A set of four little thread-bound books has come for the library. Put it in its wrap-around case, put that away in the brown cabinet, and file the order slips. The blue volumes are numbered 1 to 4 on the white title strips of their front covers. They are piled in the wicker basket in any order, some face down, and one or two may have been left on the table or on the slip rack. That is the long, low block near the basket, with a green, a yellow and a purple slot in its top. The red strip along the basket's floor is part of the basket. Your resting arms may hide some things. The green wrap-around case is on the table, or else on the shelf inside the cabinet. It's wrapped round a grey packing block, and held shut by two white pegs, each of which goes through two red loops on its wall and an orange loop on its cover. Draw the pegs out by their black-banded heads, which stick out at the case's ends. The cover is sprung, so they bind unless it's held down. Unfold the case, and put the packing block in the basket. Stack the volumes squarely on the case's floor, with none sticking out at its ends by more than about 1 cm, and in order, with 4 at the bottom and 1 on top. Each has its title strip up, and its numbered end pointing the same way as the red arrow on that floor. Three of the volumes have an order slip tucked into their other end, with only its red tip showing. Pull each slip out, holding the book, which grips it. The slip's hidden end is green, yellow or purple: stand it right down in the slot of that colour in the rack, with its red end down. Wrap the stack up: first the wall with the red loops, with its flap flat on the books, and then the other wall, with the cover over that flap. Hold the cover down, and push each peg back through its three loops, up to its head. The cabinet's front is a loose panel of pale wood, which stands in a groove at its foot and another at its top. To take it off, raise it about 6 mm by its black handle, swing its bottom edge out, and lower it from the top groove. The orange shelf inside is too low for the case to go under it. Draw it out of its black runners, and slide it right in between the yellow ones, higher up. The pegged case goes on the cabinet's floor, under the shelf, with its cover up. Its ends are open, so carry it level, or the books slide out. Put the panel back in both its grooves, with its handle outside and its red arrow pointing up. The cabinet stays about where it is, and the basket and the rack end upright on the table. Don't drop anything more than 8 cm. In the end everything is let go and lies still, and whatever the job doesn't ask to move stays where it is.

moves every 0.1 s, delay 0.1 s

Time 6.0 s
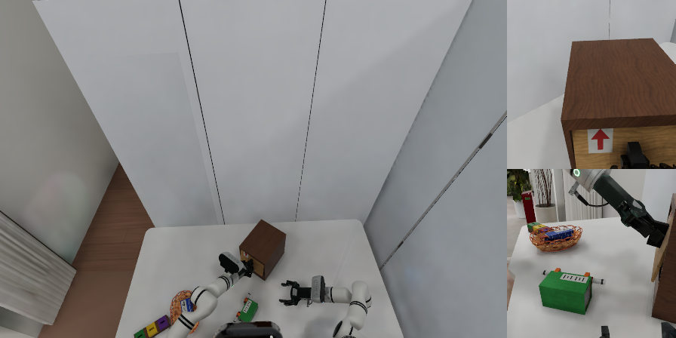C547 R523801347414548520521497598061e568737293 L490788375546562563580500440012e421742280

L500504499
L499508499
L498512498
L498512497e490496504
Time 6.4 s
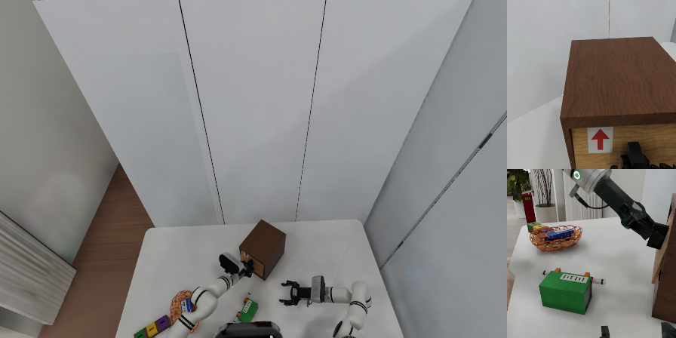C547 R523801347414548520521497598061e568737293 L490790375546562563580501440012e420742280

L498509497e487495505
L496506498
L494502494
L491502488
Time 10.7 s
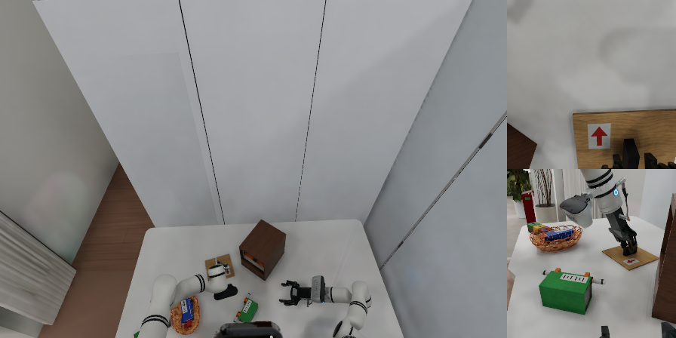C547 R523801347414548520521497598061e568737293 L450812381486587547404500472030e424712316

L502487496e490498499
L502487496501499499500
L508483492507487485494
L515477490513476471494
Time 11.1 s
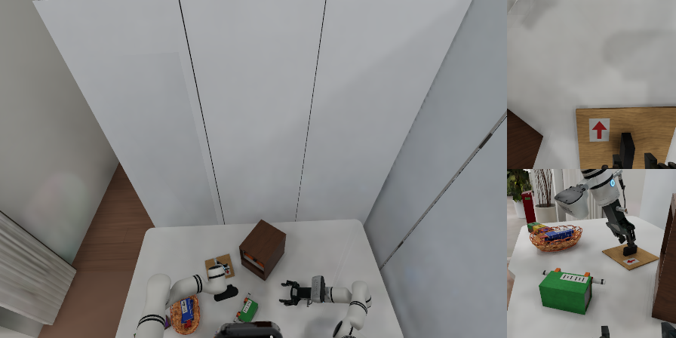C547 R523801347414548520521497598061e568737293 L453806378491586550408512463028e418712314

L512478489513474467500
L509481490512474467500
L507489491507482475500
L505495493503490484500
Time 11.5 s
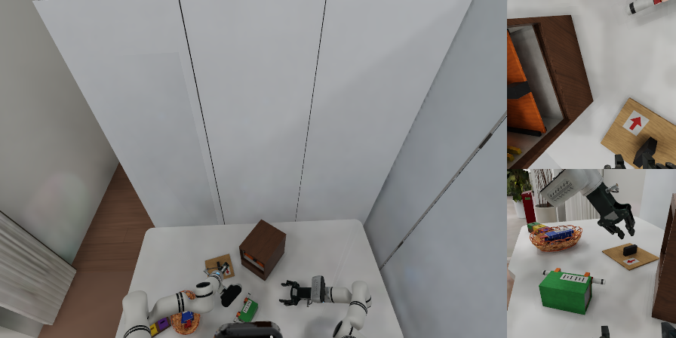C547 R523801347414548520521497598061e568737293 L458798374508578563440554441025e405719303

L506495496502492487500
L507495496503492487500
L508496495503492486500
L507496495502492486500
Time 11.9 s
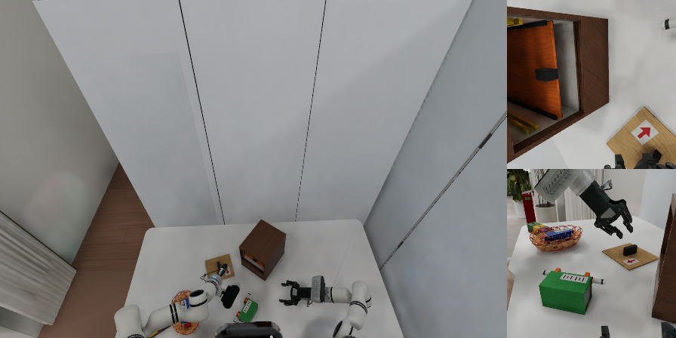C547 R523801347414548520521497598061e568737293 L460797373515573567459566437025e402726294

L507496496502493486500
L508496496502493486500
L508498494502492486500
L510501490501491484500e548543432
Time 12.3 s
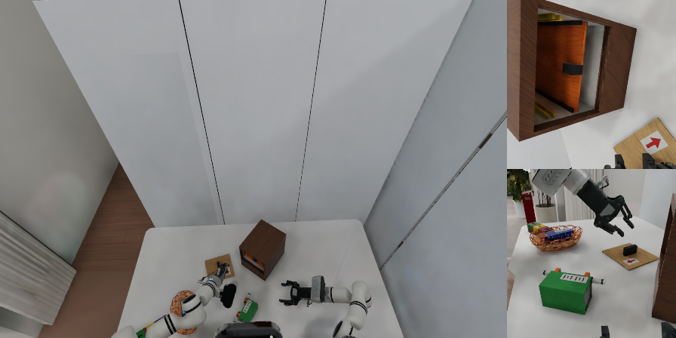C547 R523801347414548520521497598061e568737293 L462794373521568570475573437025e405735280

L511502489499490482500
L511497494500492483500
L512494494501488473500
L516495490500484461500
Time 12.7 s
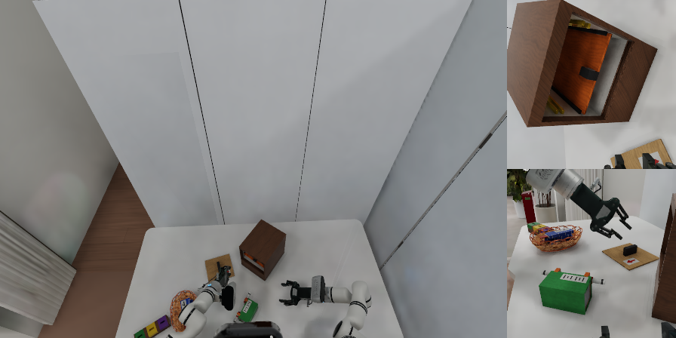C547 R523801347414548520521497598061e568737293 L467793370530560574507576435025e414743262

L515501488496484456500
L515502488495485456500
L514503489494488456500e471489508
L514505489492490455500
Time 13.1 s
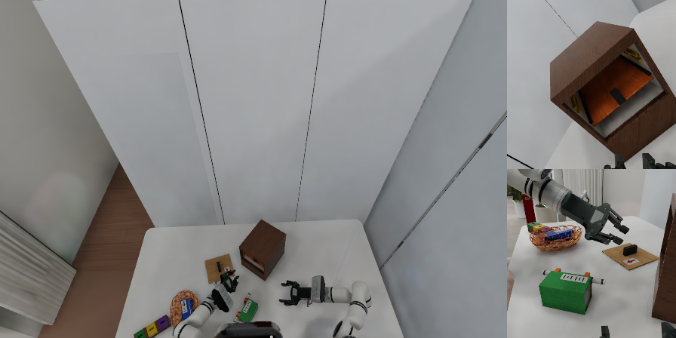C547 R523801347414548520521497598061e568737293 L475795364548541578564545438025e412742258

L511506495493494459500
L514504499493495460500e499494555
L516500510498498477500e513499543
L517494521502500493500
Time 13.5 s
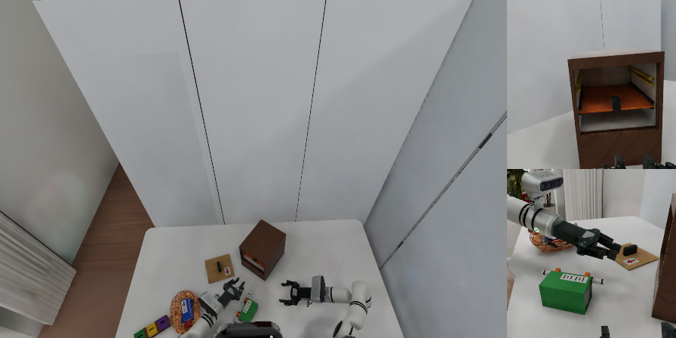C547 R523801347414548520521497598061e568737293 L479800362557523579581501441025e407739271

L515494513502501497500
L507498504
L503499500
L503498500
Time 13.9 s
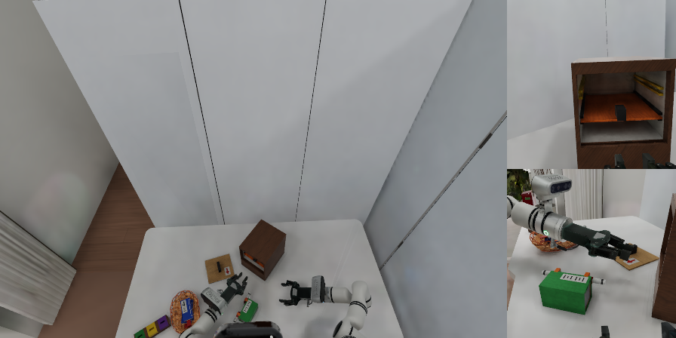C547 R523801347414548520521497598061e568737293 L482799365558521579581500441025e411740277

L502498500
L502498500
L502499500
hold
hold
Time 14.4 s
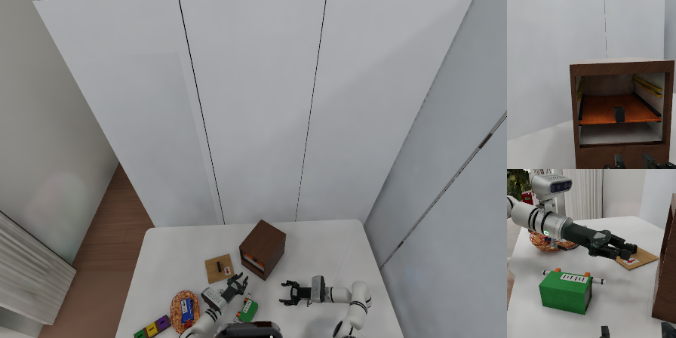C547 R523801347414548520521497598061e568737293 L483798365558520579581500441025e411740277

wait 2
L506495508
L512490516
L522480528
L528478535
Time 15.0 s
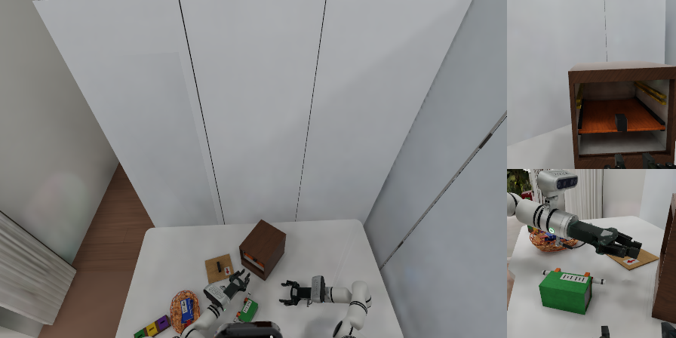C547 R523801347414548520521497598061e568737293 L487795371558521579581501441025e413739280

L525483529
L518493518
L511502514
L511502515
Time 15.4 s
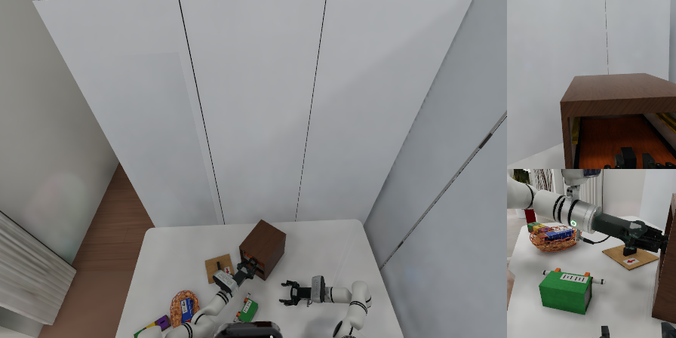C547 R523801347414548520521497598061e568737293 L495792382558521579581500441025e419739287

L508500509500499500481
L505499502500500500481
L500500500499500500489
L500500499500500500492
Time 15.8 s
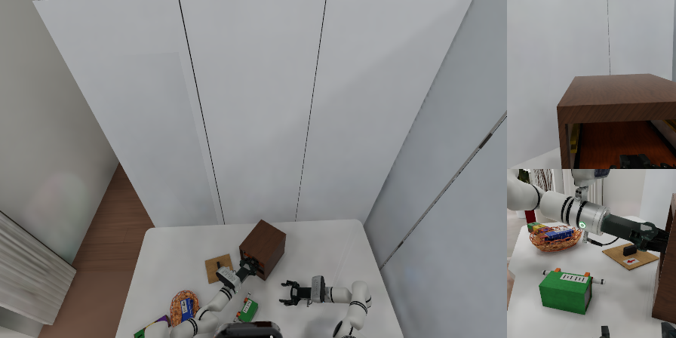C547 R523801347414548520521497598061e568737293 L496791383558521579581500441014e422738289

L500500500500500500492
L500500500500500500492
hold
hold
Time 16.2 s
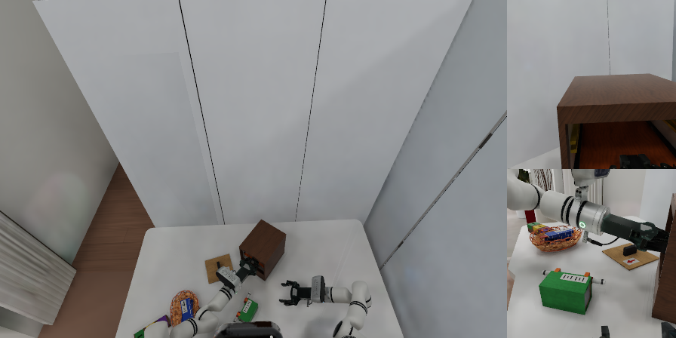C547 R523801347414548520521497598061e568737293 L496791383558521579581500441014e419738287

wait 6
L490500486
L480500473
L474502466
L474501467
L474501467
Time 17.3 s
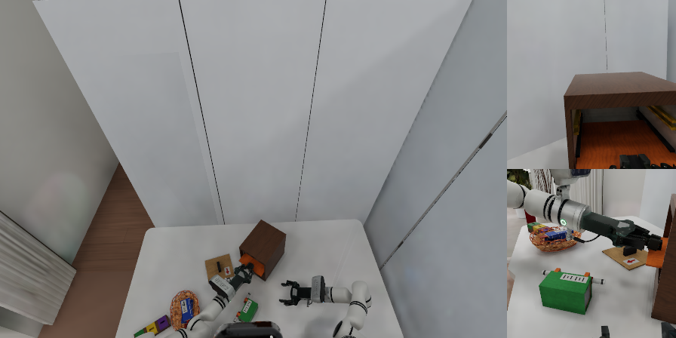C547 R523801347414548520521497598061e568737293 L488791371558521579580500441014e411739278

L473501467
L473502467
L472502467
L475500471
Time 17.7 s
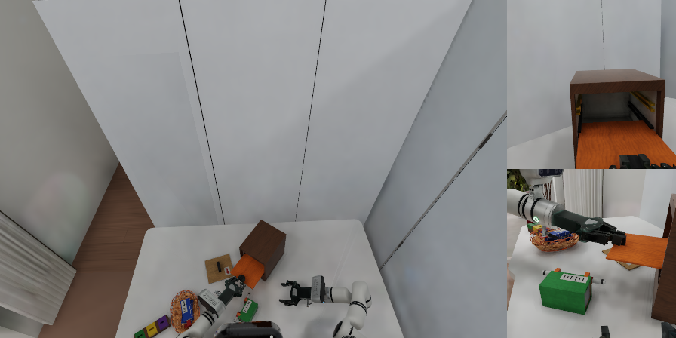C547 R523801347414548520521497598061e568737293 L479791358558521579580500440014e402737268

L477500474
L485499484
L492499493
L498487499
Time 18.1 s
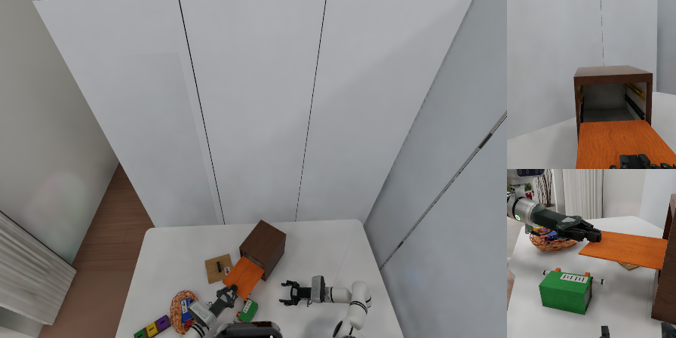C547 R523801347414548520521497598061e568737293 L473791351558521579580500441014e396734262

L498479500
L497475501
L497477500
L497487500
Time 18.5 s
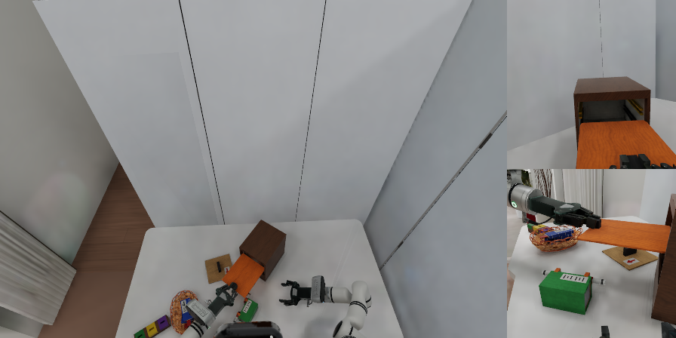C547 R523801347414548520521497598061e568737293 L473782350558521579580501440014e393732259

L497497500
L497502500
L498500501
L498500501
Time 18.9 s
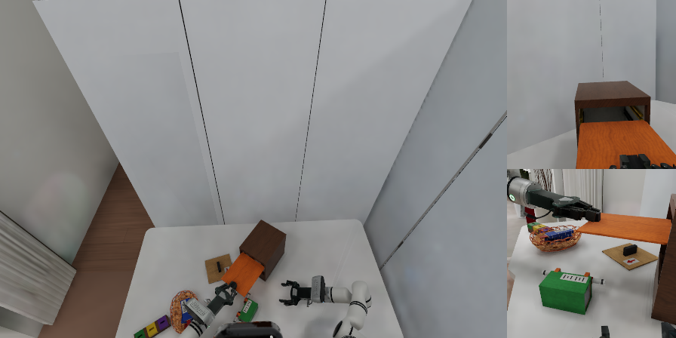C547 R523801347414548520521497598061e568737293 L473781350558521579581500441014e392731258

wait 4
L500499501
L502498500
L504498503
L505499505
L506499506
L505500505
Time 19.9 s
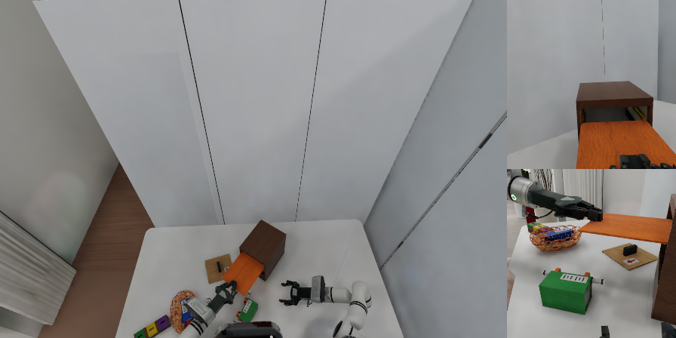C547 R523801347414548520521497598061e568737293 L474781352558521579581500441014e393732258

L505500504
L504500504
L503499503
L502499502
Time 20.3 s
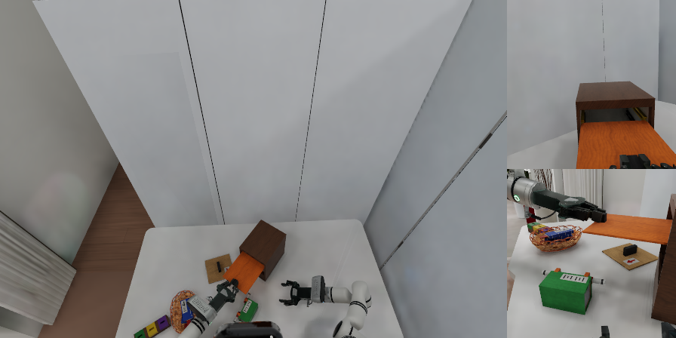C547 R523801347414548520521497598061e568737293 L475781353558521579581500441014e394732259

L502499501
L502499500
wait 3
L505500506
L509500512
L515500520
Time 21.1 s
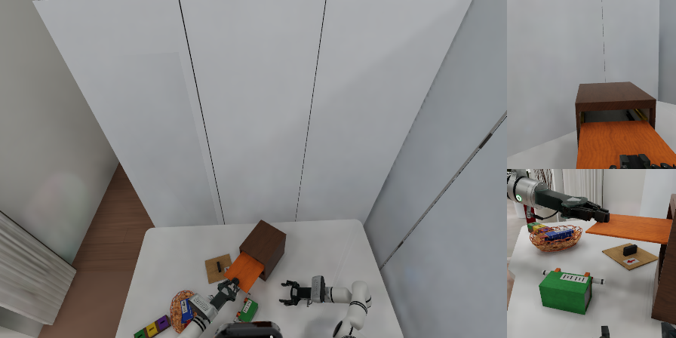C547 R523801347414548520521497598061e568737293 L476781356558521579581500441014e396734261

L519500525
L521499527
L522499527
L522499527
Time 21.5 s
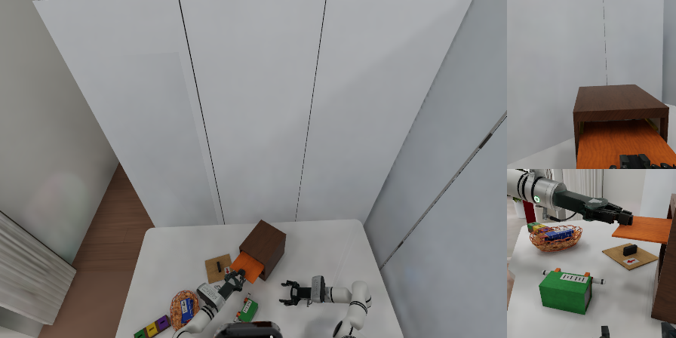C547 R523801347414548520521497598061e568737293 L484781366557521579581500441014e402737268

L522499527
L522499527
L522498526
L518498521
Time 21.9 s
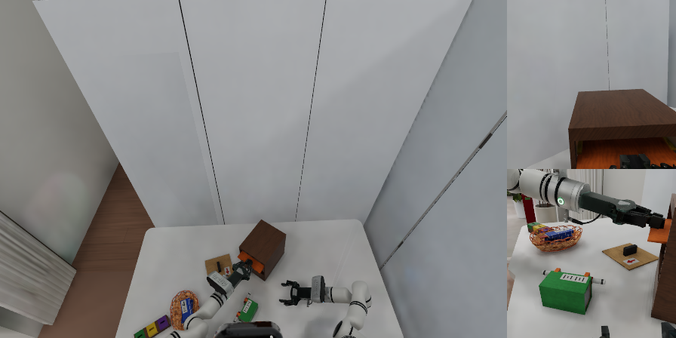C547 R523801347414548520521497598061e568737293 L491781377557521579581501441014e410739277

L514499515
L510500511
L508499510
L505499506500500499517
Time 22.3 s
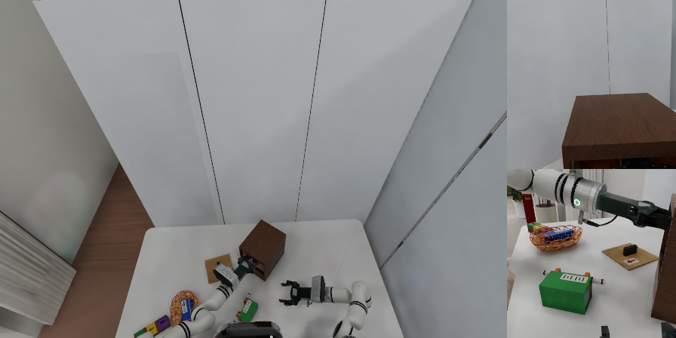C547 R523801347414548520521497598061e568737293 L496781382558521579581500441014e414739282

L502499502500500499517
L500500500500500500513
hold
hold
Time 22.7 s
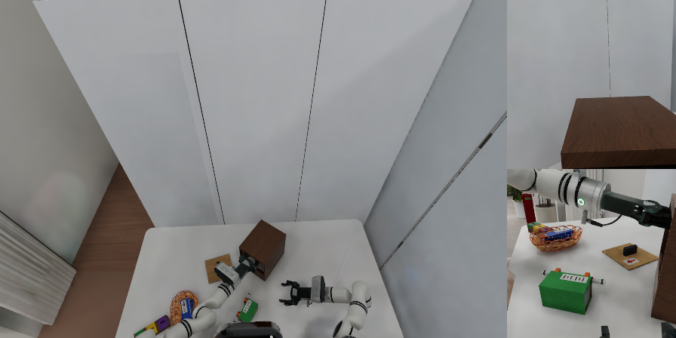C547 R523801347414548520521497598061e568737293 L496781383558521579581500441029e415739283

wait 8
L497500496
L494500491
L491501489
L490502489
